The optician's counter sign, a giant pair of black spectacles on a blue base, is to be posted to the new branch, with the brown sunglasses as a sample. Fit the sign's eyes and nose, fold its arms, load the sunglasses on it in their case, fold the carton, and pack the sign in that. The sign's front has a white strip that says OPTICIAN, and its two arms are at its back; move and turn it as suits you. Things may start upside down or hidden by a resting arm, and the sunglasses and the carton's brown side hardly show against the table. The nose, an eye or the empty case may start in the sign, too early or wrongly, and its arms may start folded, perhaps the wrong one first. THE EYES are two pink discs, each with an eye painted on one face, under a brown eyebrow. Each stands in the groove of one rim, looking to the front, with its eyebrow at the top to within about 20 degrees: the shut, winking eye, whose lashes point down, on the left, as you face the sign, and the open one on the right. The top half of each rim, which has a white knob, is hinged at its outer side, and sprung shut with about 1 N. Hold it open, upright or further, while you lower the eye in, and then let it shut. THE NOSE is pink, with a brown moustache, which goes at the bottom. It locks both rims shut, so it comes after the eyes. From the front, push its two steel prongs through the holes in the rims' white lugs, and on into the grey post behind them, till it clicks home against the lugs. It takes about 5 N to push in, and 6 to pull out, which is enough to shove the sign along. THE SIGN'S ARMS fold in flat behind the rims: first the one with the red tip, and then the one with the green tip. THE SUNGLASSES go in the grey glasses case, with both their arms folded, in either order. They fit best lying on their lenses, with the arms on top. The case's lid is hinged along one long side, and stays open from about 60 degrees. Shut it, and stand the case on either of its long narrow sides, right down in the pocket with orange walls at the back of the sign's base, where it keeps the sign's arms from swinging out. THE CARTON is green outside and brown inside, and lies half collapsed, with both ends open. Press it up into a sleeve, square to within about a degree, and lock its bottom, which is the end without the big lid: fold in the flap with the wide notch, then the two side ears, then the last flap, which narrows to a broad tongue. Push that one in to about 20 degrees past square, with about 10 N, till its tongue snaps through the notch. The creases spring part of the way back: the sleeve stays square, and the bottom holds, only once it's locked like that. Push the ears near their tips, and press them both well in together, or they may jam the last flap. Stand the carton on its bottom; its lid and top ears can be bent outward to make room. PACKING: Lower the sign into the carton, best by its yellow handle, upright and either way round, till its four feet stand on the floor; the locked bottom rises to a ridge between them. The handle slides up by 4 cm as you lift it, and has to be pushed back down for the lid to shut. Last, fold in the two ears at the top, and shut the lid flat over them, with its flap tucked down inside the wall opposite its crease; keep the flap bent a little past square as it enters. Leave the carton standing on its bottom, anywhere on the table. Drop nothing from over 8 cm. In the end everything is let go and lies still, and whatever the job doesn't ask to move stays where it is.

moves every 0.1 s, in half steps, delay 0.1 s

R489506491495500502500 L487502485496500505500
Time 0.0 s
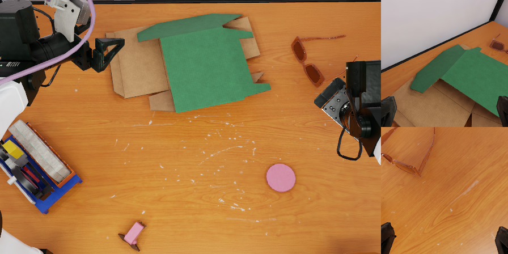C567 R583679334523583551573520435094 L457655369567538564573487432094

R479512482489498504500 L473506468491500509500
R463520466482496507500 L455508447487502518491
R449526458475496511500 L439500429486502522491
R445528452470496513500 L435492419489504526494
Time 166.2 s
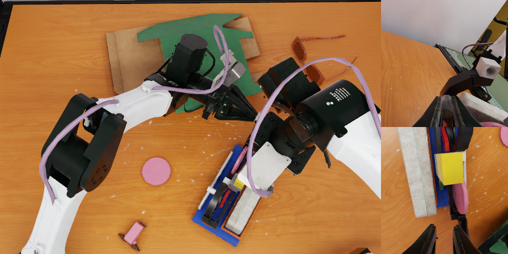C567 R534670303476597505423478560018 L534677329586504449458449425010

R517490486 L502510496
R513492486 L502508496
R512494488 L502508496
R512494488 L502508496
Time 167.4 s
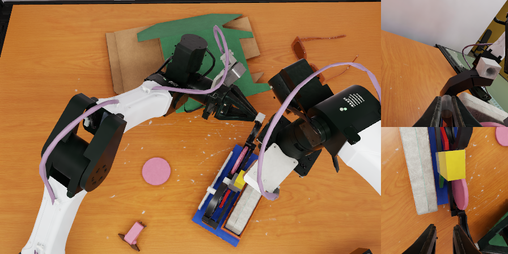C567 R536668303473596508424474560018 L534677329586504449458449425010

R509500489 L502508496
R509500489 L502508496
R509500489 L500508496
R509500489 L502508496
R509500489 L502508496
R509500491 L502508496
R508500492 L499508497
R504498495 L499508497
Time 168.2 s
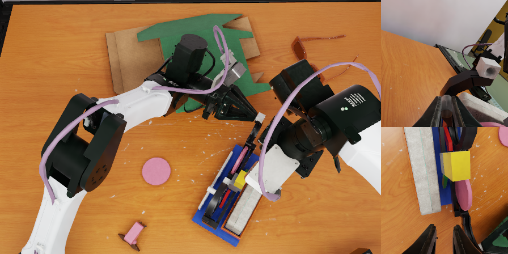C567 R537668302473596506424475560018 L534677329586504449458449425010

L502508496
L501508498
L502508496
L499508497
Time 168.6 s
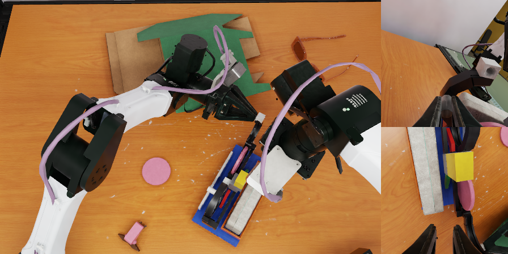C567 R537668301474596506424476560018 L534677329586504449458449425010

L500508496
L500506496
L500506496
L500504496
L500504496499500502514
L500502496500500500508
L497492492511498494507
L493468495529496484500
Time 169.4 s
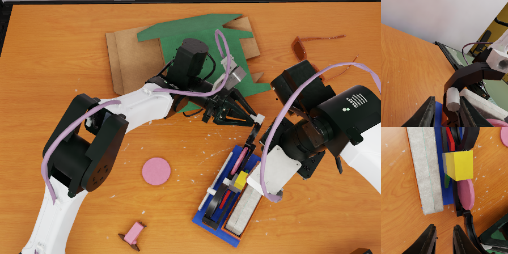C567 R537668301474596506424476560018 L534680327586504449459444427020

L491448496545494476500
L490424498560492468500
L488404493574494461500
L487392490580496457500
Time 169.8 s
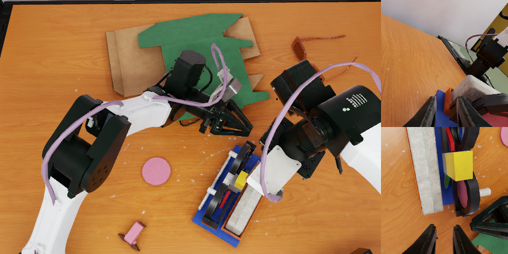C567 R537668301474596505424476560018 L532686324587507451461447424020

L488392488586498455500
L487402485584500454500
L486416483583502456500
L486424483583502456500
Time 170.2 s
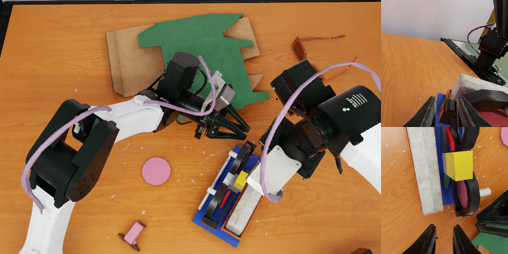C567 R537668301474596506424476560018 L530682321588509454458473414020

L487428481583502456500
L485430480583502456500
L482428486579502456500
L479428493575502459500
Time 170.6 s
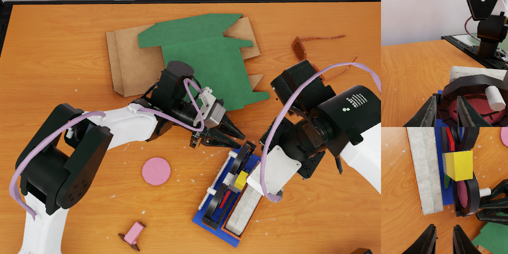C567 R537668301474596506424476560018 L527683316589510455455495411020

L473424508562500464505
L465422520551500470505
L462420527542500475506
L459422528534502478500
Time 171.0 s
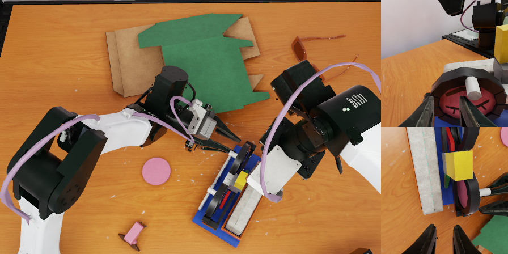C567 R537668301474596506424476560018 L524683314590511457456518412025

L462422522526504481500
L470418518524506480500
L476414514524506480500
L479412513524506480500
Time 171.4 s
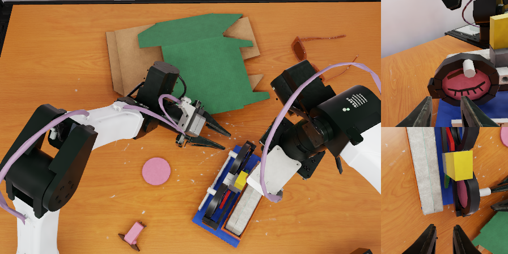C567 R537668301474596506424476560018 L519684317590513459457520412027

L478410514523506477500
L477408516523506477500
L477410516523506477500
L483410514523506477500
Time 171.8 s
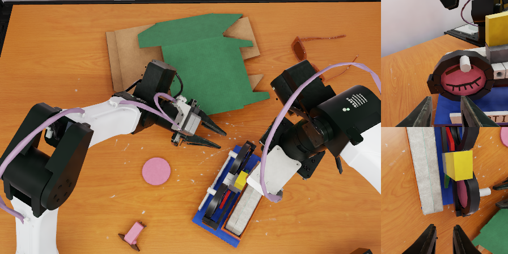C567 R537668301474596506424476560018 L517683318590513459457520412027

L489412510522506479500
L490418507520506478500
L494418508520506478500
L495418511520504478500
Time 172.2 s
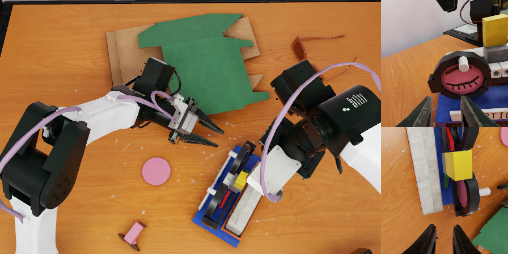C567 R537668301474596506424476560018 L516682318590514458456521413027

L494418513520504478500
L496418514519504478500
L496418514519504478500
L496418514520504478500
L496418514520504478500
L496418514519504478500
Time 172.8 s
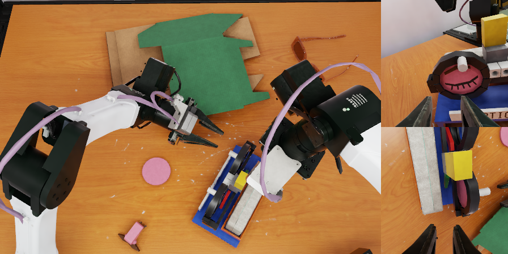C567 R537668301474596506424476560018 L515682318590514458456521413027

L496418514520504478500
L496418514520504478500
L496418514520504478500
L496418514520504478500
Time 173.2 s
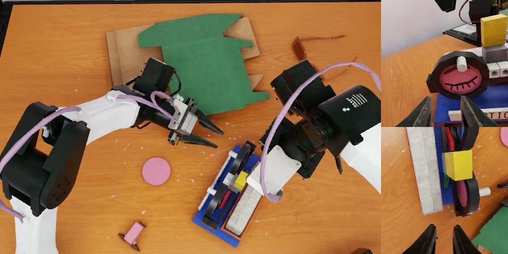C567 R537668301474596506424476560018 L515682318590514458456521413027

L500500500500500500500
hold
hold
L499488508
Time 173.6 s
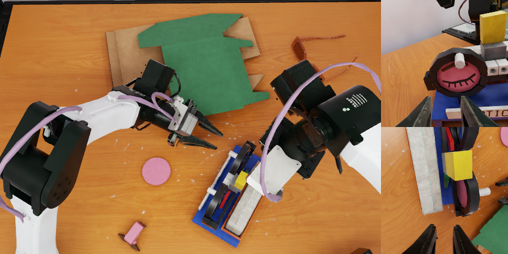C567 R537668301474596506424476560018 L515685317589515458456518412027

L499480506504500495500
L501490503503500497500
L500498500500500500500
hold
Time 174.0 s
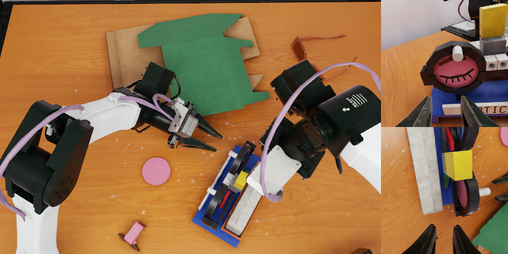C567 R537668301474596506424476560018 L515686317589515458456517412027

L501492503
L501486503
L501482503504502495500
L503482503504502495500
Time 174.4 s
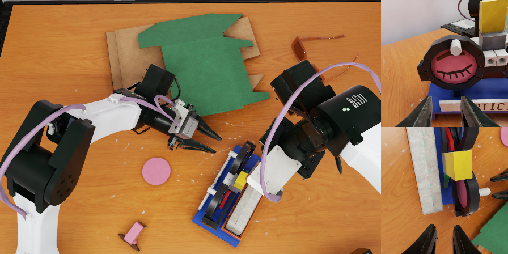C567 R537668301474596506424476560018 L515688316589516458456515412027

L503480503505502493500
L504478506508502492500
L503476508510502491500
L503476508510500491500
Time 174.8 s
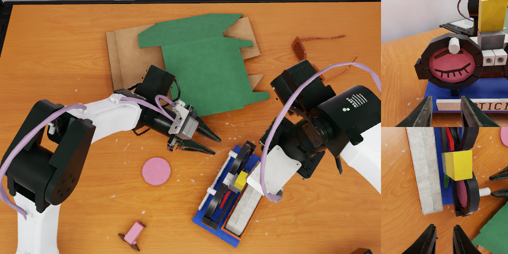C567 R537668301474596506424476560018 L514689316589517458455512411027

L503476508510500491500
L503476508510500491500
L505472509510502491500
L505472509510502491500
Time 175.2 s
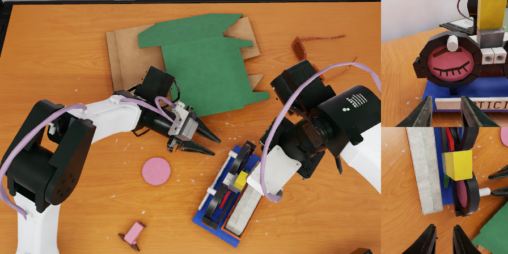C567 R537668301474596506424476560018 L514689316589517458456512411027

L505472509510502491500
L506470511510502491500
L506470511510502491500
L503458512510502491500
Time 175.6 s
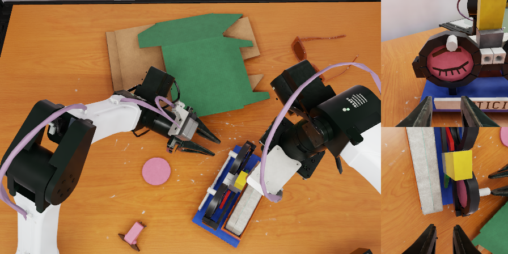C567 R537668301474596506424476560018 L514689315589517458456511411027

L501444512511502490500
L496418514513502490500
L493396512514500489500
L488380512517500490500
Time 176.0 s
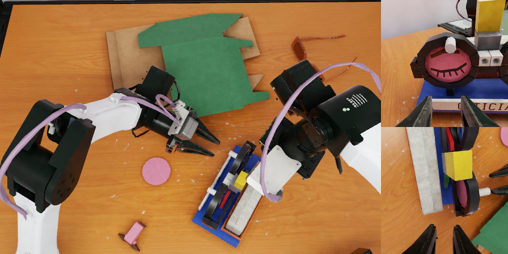C567 R537668301474596506424476560018 L514689315589517457455508411027

L483370508521502492500
L476390509528504501508
L465420504532504512508
L455456493535506524512
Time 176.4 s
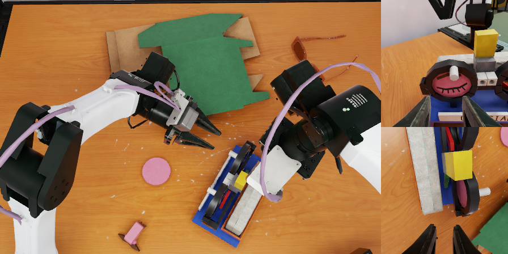C567 R537668301474596506424476560018 L513678316587521456453511412032

L449478486536508531507
L450482489541510536510
L450480495546510535506
L450480500547510536510
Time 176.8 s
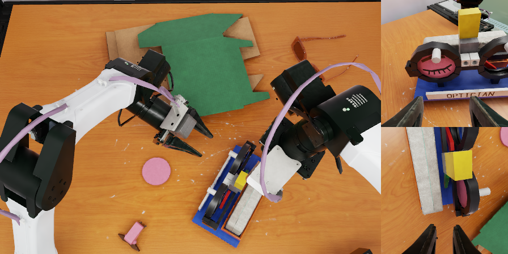C567 R537668301474596506424476560018 L507681313579541455447509416045

L451480502549510537507
L453484503549510537511
L455488504549510537507
L453492501547512538510
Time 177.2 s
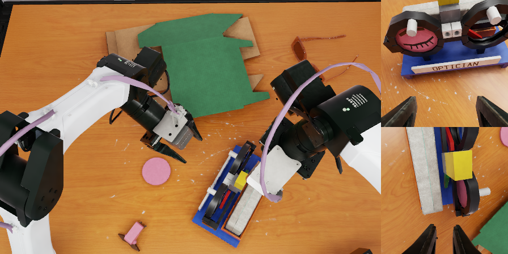C567 R537668301474596506424476560018 L501684312568561459442510419056

L454498495543512541506
L451500496541512540510
L451500498540510542507
L450498500541510540510
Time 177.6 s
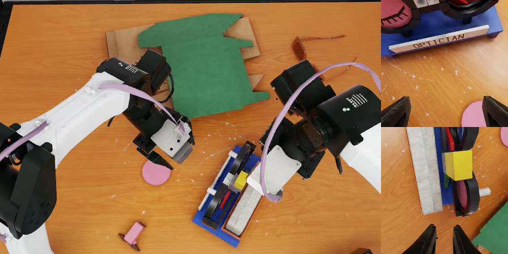C567 R537668301474596506424476560018 L494689311548582468434509425069

L451496502543510541507
L453498503543510541510
L457494509542508538507
L467488516536504527500
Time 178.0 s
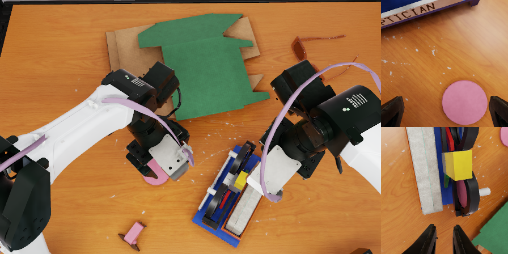C567 R537668301474596506424476560018 L487694307525594477427503432081

L473484521532500521507
L478482521530500516506
L483480519529500513500
L486478516527502512500
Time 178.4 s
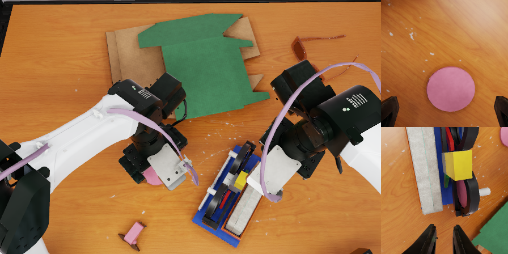C567 R537668301474596506424476560018 L482697307510598485425497434089

L492474518525500507500
L491474520525500507500
L490474517525500507500
L495474517524500504500
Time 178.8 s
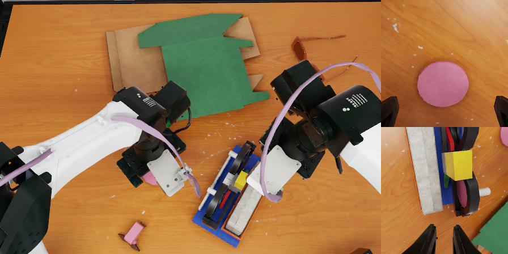C567 R537668301474596506424476560018 L479698307501600491424494436089

L499470517520500500500
L504468519518498495500
L506466520515498491500
L507466518515498491500
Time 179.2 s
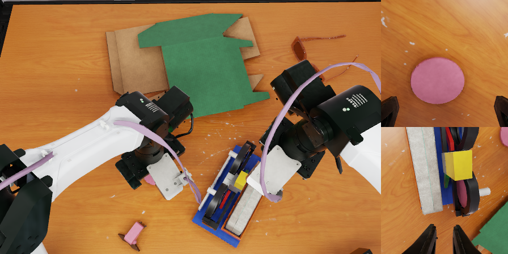C567 R537668301474596506424476560018 L478699306496600494423493436089

L508466517513498490500
L508466517513498490500
L508466517513498490500
L508466517513498490500
L508466517513498490500
L508466517513498490500
L508466517513498490500
L509468515513498490500
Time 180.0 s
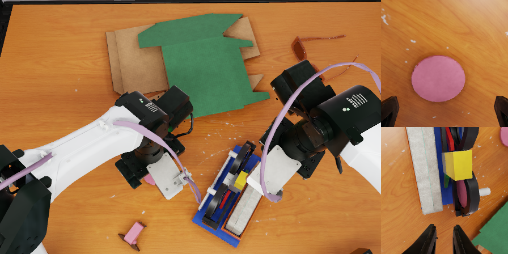C567 R537668301474596506424476560018 L478698307496600496423494436089

L508478512508498492500
L505492509
L504500506
L504500506
